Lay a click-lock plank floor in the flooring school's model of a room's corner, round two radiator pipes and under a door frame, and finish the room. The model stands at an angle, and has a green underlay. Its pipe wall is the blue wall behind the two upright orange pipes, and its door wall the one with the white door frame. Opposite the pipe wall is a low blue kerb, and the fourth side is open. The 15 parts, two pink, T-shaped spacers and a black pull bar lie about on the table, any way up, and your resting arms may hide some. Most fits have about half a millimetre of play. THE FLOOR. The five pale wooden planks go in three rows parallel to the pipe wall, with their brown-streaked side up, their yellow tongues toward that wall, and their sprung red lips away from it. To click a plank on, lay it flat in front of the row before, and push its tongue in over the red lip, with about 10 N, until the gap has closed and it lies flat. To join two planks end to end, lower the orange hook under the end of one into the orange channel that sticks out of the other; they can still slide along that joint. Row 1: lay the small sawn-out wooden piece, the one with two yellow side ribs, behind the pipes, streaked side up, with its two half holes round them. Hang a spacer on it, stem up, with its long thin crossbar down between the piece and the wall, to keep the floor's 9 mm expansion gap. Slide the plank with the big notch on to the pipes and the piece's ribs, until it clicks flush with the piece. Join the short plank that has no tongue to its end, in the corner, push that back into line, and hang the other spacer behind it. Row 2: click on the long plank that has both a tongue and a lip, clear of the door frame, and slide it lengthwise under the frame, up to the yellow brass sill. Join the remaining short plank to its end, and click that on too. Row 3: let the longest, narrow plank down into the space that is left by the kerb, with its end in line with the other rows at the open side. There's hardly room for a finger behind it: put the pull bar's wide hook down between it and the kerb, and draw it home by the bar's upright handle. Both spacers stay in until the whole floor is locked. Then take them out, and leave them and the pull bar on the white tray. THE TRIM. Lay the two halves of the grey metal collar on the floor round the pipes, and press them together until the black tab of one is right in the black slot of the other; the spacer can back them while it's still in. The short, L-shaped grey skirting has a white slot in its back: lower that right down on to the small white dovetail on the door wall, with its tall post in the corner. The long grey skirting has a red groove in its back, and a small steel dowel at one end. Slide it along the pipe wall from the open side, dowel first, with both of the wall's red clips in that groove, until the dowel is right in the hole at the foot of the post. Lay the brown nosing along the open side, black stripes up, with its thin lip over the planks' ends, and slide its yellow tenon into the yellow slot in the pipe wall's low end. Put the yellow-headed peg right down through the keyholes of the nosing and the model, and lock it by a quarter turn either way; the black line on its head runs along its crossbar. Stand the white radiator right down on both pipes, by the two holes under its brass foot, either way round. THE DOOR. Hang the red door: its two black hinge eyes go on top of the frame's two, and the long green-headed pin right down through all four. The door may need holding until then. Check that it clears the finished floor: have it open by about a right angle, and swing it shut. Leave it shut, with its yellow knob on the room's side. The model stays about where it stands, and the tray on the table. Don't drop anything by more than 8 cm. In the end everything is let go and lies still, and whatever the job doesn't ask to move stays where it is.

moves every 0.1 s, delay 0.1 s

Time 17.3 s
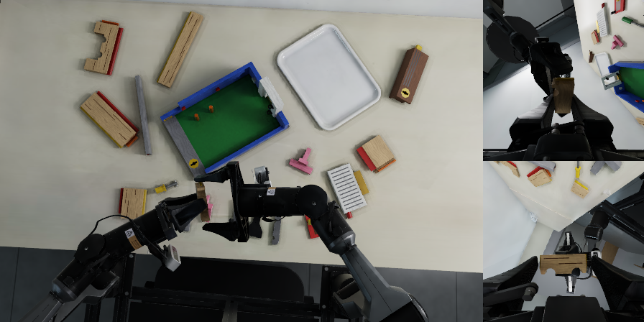C582 R480754264406533502512540409100 L481752264589502546478590539030

hold
hold
hold
R500500500501500500460
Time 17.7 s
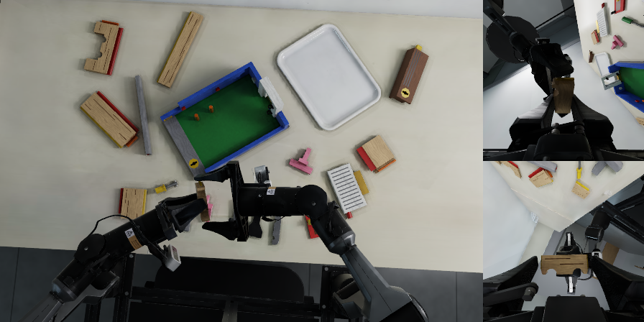C582 R480754264406533503512541410100 L481753264589502546478590539030

R500500500501500500460
R500500500500500500460
R500500500500500500460
R500500500500500500460
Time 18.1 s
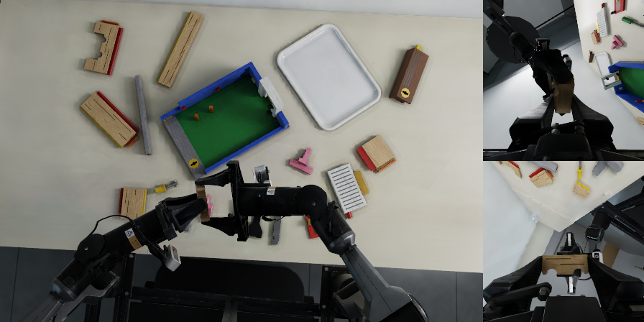C582 R480754264406533503512541410081 L481753264589502546478590539030

R500500499500500500460
hold
R500500500
R500501500
R501500500
R500501500 L500500500500500500521
R500500500 L500500500500500500521
L500500500500500500516
